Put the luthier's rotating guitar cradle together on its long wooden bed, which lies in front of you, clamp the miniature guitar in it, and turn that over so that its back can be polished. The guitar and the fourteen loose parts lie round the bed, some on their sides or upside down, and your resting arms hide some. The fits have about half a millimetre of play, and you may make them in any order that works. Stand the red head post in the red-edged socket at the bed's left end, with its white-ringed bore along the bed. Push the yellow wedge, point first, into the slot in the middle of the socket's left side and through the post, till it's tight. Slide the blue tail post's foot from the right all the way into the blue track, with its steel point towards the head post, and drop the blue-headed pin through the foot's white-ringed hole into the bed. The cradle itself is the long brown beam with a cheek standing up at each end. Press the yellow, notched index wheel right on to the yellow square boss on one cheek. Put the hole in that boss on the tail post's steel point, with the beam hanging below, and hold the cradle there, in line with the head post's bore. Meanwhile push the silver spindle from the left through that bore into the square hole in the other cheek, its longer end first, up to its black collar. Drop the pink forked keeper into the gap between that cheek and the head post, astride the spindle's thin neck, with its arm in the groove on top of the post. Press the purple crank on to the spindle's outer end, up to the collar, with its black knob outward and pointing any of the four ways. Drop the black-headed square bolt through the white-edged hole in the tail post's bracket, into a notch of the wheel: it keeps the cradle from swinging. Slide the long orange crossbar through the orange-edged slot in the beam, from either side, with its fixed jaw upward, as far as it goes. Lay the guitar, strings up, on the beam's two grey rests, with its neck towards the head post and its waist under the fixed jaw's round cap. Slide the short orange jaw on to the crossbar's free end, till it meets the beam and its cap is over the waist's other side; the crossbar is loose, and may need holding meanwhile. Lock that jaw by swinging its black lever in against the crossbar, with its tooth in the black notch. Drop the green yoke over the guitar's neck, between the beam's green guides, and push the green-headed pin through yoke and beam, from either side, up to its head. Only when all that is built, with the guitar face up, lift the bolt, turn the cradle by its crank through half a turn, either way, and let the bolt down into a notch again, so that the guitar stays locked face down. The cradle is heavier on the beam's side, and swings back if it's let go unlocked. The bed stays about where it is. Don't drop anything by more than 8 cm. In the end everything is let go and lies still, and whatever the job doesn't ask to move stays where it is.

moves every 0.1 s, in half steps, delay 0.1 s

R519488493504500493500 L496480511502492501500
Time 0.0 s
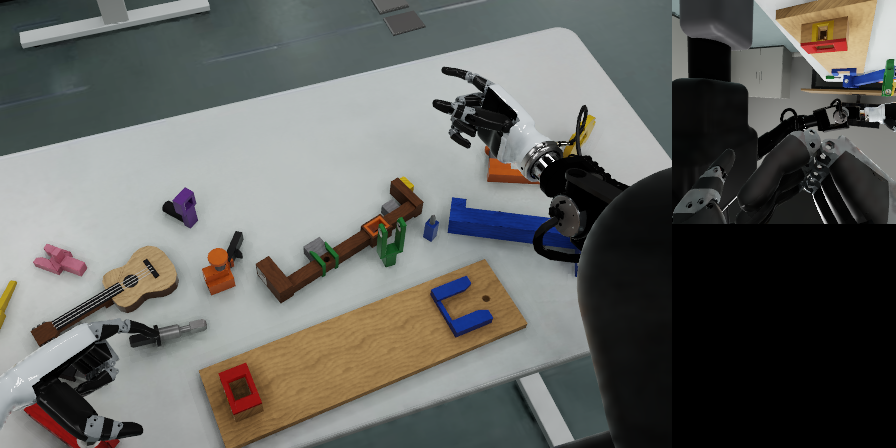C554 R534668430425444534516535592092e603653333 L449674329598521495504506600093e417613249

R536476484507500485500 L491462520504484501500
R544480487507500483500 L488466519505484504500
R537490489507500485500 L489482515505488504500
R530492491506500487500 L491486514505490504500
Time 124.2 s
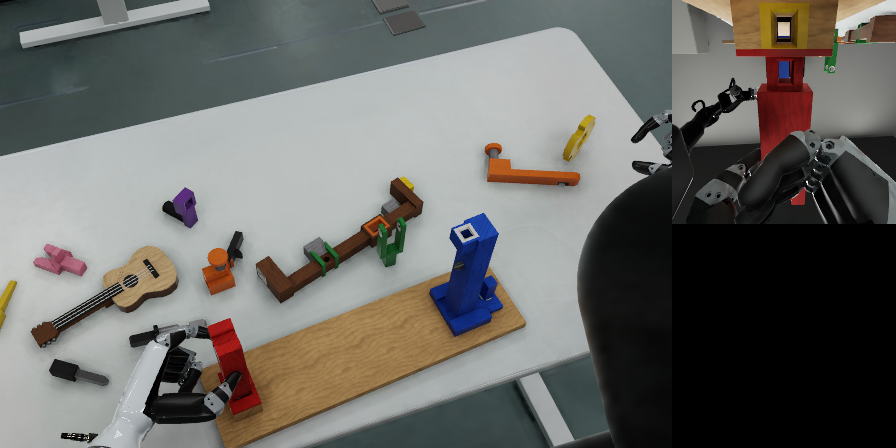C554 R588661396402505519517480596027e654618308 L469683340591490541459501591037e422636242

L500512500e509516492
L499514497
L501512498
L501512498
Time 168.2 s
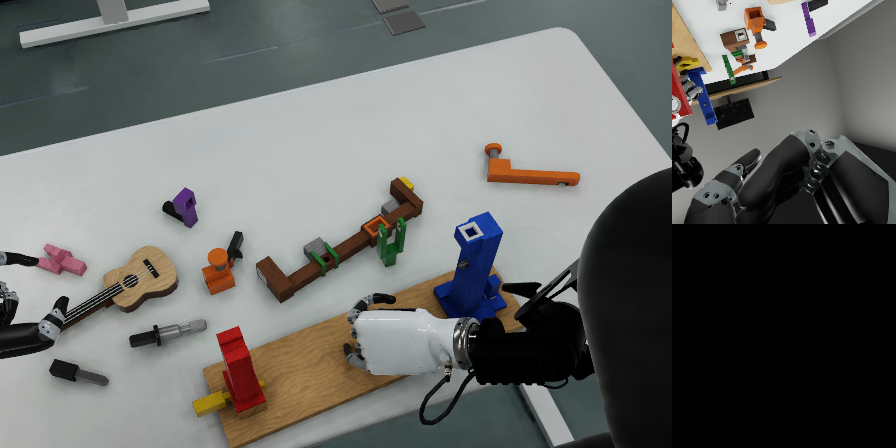C554 R513707358498594534402504482087e587617346 L423661351569516570435472570046e418617241

R497470503496506507500 L517514512501508511500
R499470504494506506500 L517512512499508508500
R499478504496504505500 L512508510500506506500
R501478503496506505500 L512502510500504506500
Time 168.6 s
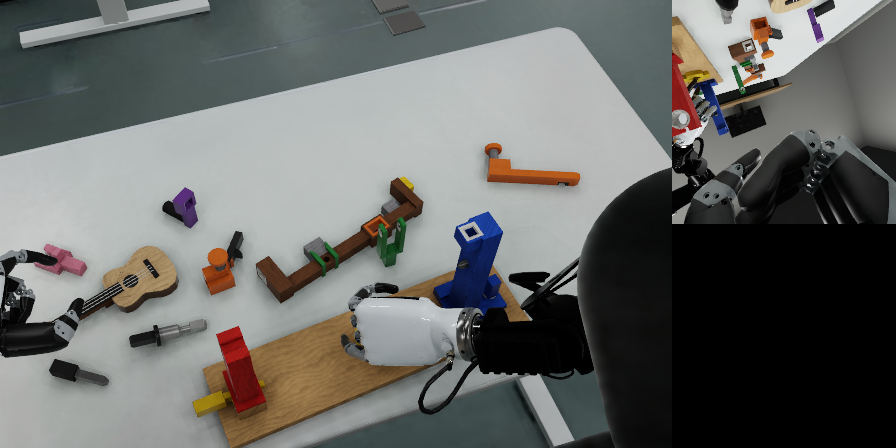C554 R512701358495595530401499486087e590614346 L426664353572521566441468574046e418619242

R503474503494506506500 L514500509499506508500
R504470508494506506500 L518498510499508508500
R504470508492508506500 L517500512499506508500
R503470505494508506500 L515500511501506509500
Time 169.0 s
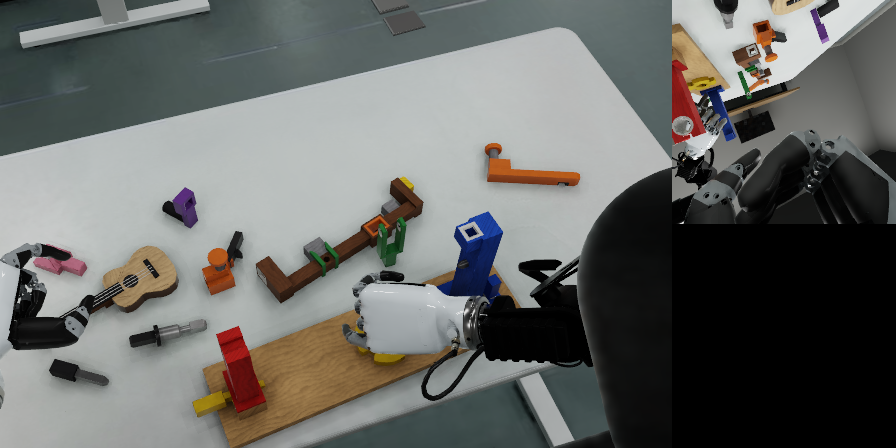C554 R513696358492596526401494491087e593612346 L429664355573526563446465577046e418620244

R503470505494506506500 L518498510501508509500
R503476505494504505500 L512498508499506508500
R505476506494506505500 L512500510499504508500
R507472504494506506500e532498500 L515502511499506508500e501514504
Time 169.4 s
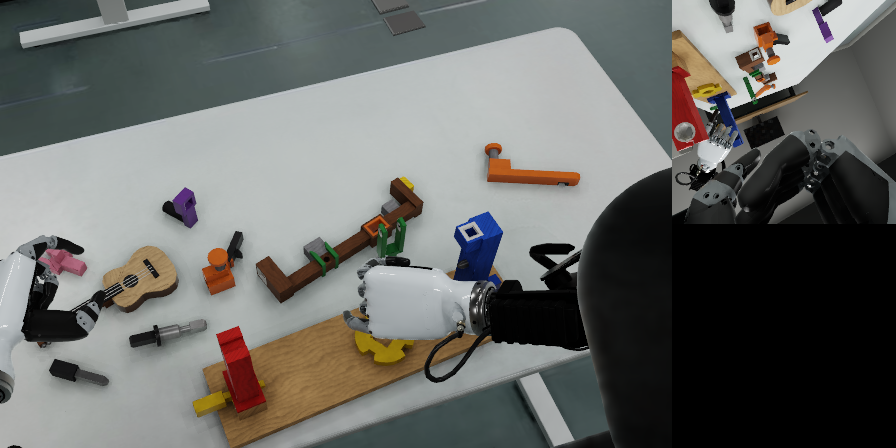C554 R513691359489597521401490495087e597609346 L432664356574530560452461579046e418621245

R506470506494506506500e536500499 L519502512499506508500
R510474507492508506500 L517510507497506510500
R509474505492508506500 L518506510499508510500
R508472507491508508500 L517500512501508509500
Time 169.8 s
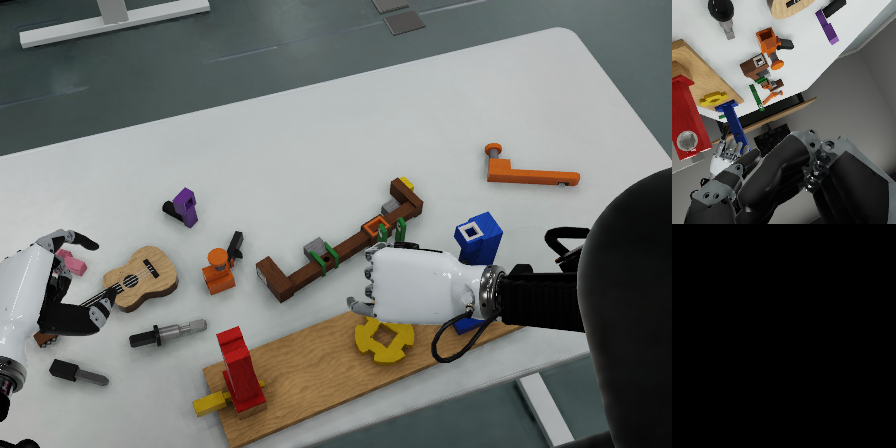C554 R514685359485598516401485501087e603608346 L435666358574536556459459581046e418623246

R505482506496504505500 L510500507500504506500
R507482504496506505500 L512504510498504508500
R508476501491508508500 L517510512499506510500
R509470505491510510500e538504493 L520510515500508513500
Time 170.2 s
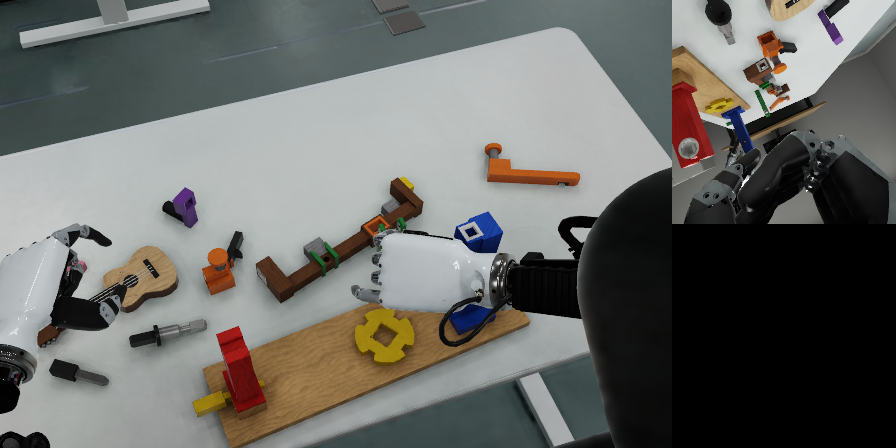C554 R515681360481598512402481506087e607607345 L438667360574542553465457583046e418624248

R511470506491510510500e538508493 L519510514498508512500
R515480505491510508500 L517506514499508510500
R514480502491508508500 L518508516500508513500
R513480500491510510500 L520512517500510515500
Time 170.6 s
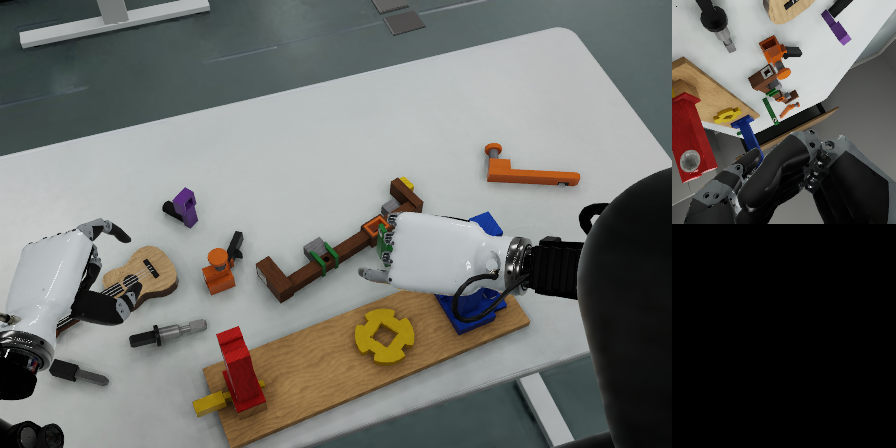C554 R517675360475597507404475514088e613607343 L441669362573549548474455585046e418625251

R515480500490510512500 L522512517500510515500
R515480500488510511500 L520512517500508515500
R512486502492508506500 L515506513499506508500
R513488500493508508500e526514491 L517504514499508508500
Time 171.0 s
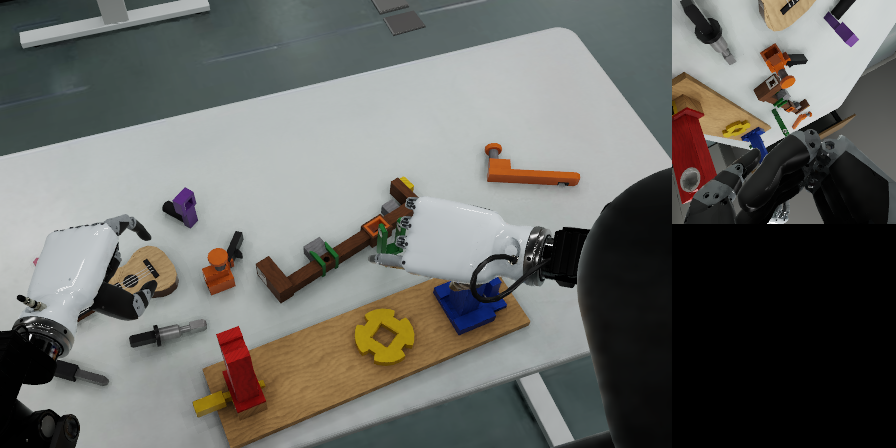C554 R520670360468595501408469523088e619607341 L446672365570557543484454587046e419627256

R516486501492510512500e533516488 L520508515498510512500
R524490503490512512500 L524508518500510515500
R520488502490512512500 L524508518500510515500
R514492502494508506500 L517504514499508508500
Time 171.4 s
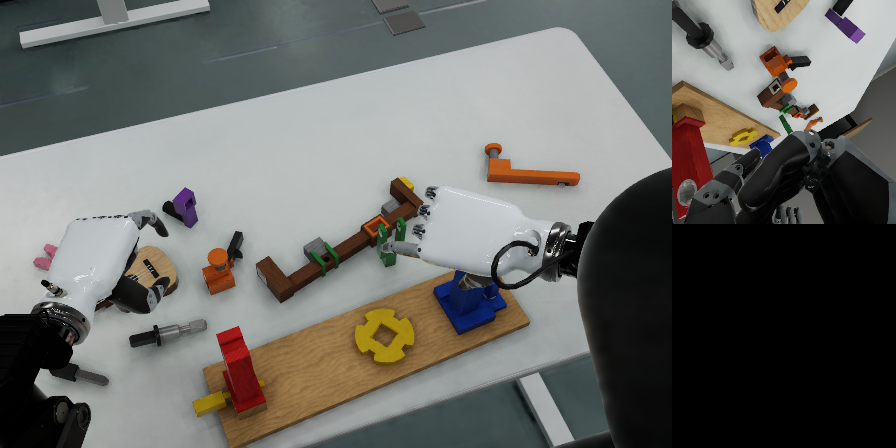C554 R523667361461592498412463530088e624608339 L449675368568563538494454588046e419628259

R516494503494506506500 L517502514501508509500
R522490505491508510500 L520506515500510513500
R529490507488512511500 L524506516500512515500
R529490507489512513500e537512476 L524506518500512515500
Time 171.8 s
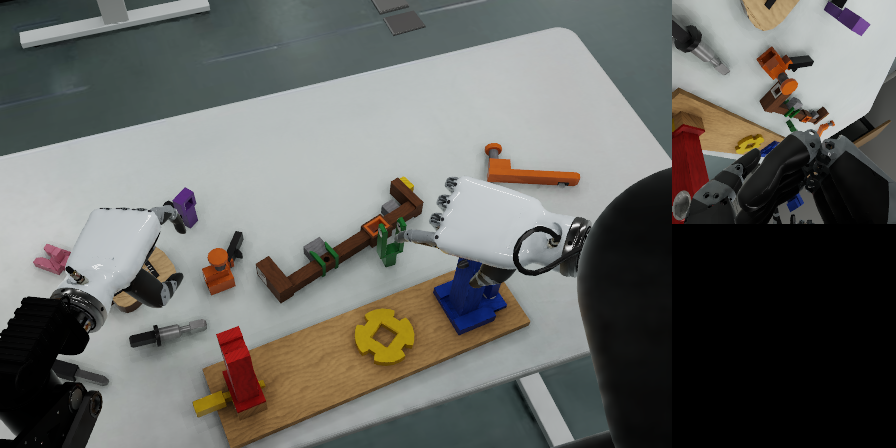C554 R527665361454589495417459539088e629609337 L453676371564570532506454589046e420629263

R517494505493506508500e526514485 L515502511499506508500
R521502507494506505500 L514502509500506506500
R526498510493508508500 L516508509499508510500
R530496512491510510500 L521508513498510512500
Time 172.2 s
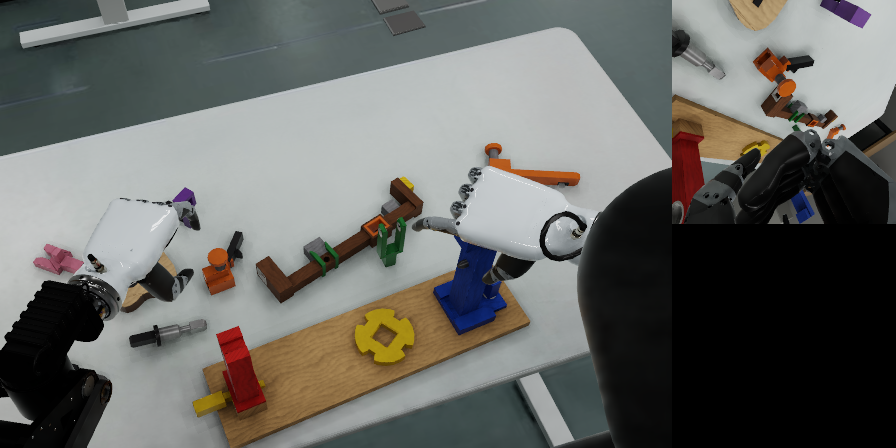C554 R531663363448585493422456544088e634610333 L456678372561574529513455589046e420630266

R530498512491510510500 L521506513498510512500
R529496509493510510500 L521506513501508511500
R530498512493508508500 L519506512501508511500
R529498514491508510500 L519508512498508512500
